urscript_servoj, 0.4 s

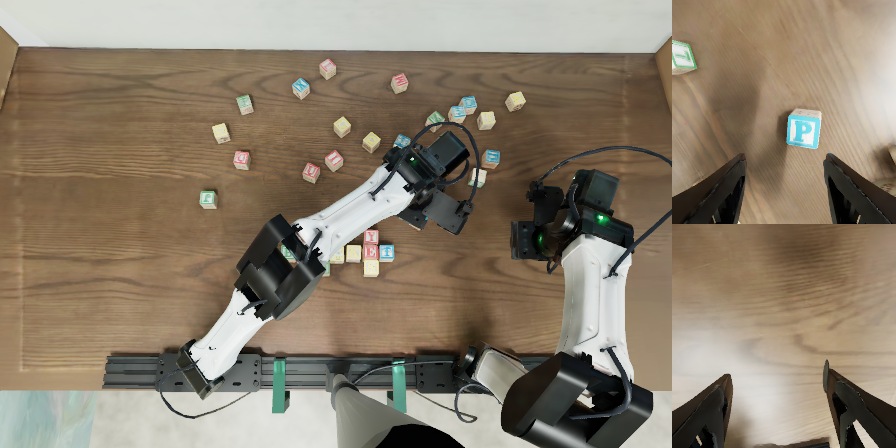R joints -25 76 55 -56 0 -23, 240 -360 123, 20 -10 -97, -4 -99 10, 60. L joints -50 133 117 -56 7 70, 324 -168 85, 11 -30 -95, -84 48 -25, 52. Camera 29 18 909, 30 -1 -95, 1 -100 1
servoj([-0.4368, 1.3257, 0.9605, -0.9728, -0.0016, -0.3984]) # right
rq_move(105) # right
servoj([-0.8801, 2.3213, 2.0450, -0.9808, 0.1199, 1.2251]) # left
rq_move(125) # left

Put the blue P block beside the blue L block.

servoj([-0.4539, 1.3202, 0.9678, -0.9672, -0.0184, -0.3652]) # right
rq_move(104) # right
servoj([-0.8912, 2.3568, 2.0565, -0.9761, 0.1537, 1.2607]) # left
rq_move(123) # left
